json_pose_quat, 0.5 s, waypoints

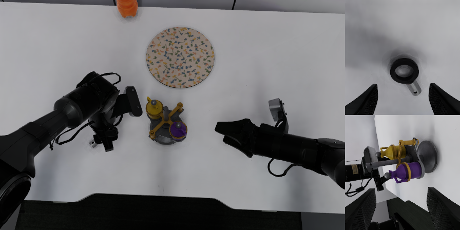R 302 -141 149, 30 86 -42, -14 -39 -91, 60. L 330 163 60, -5 17 -98, -94 -35 -1, 63. Camera 104 -28 872, 31 1 -95, 4 -100 0
{"right": {"position": [0.302, -0.141, 0.149], "rotation": [0.533, -0.829, 0.144, -0.090], "gripper": 0.060}, "left": {"position": [0.330, 0.163, 0.060], "rotation": [0.054, -0.817, 0.569, 0.069], "gripper": 0.063}}

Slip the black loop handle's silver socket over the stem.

{"right": {"rotation": [0.534, -0.829, 0.144, -0.089]}, "left": {"position": [0.327, 0.166, 0.012], "rotation": [0.051, -0.828, 0.552, 0.084], "gripper": 0.064}}
